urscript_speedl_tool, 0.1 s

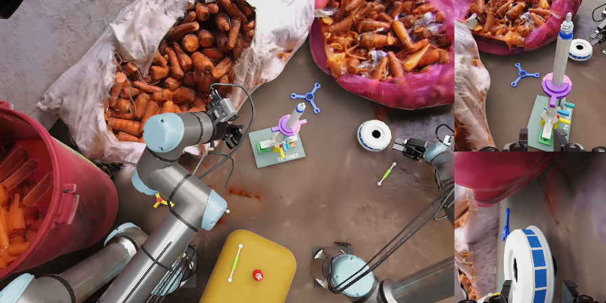R 663 1204 325, -83 35 44, 31 94 -17, 53. L 28 847 289, 52 79 33, 50 4 -87, 29. Camera 1265, 0 97 24, 100 0 0

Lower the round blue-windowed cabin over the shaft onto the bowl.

speedl(in_tool([-0.001, 0.000, 0.048, 0.00, 0.00, 0.00]), a=5) # right
rq_move(100) # right
speedl(in_tool([0.000, 0.000, 0.000, 0.00, 0.00, 0.00]), a=5) # left
rq_move(174) # left
